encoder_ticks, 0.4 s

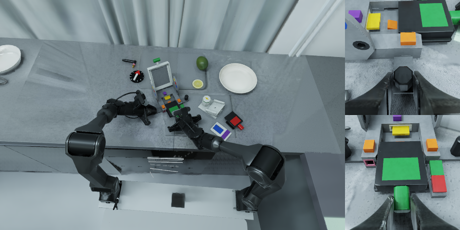R joints 55 98 -54 -89 19 105, 321 19 25, 69 38 -62, 49 -87 0, 17. L joints 0 95 -51 -71 47 111, 353 143 23, 36 -67 -65, -88 -48 0, 18. Camera -115 28 873, 47 2 -88, 6 -100 1
2678,3166,1438,1034,2270,3243,17,2044,3132,1467,1240,2578,3314,18

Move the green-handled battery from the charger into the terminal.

2651,3210,1363,1105,2250,3151,0,2038,3132,1461,1253,2582,3310,0
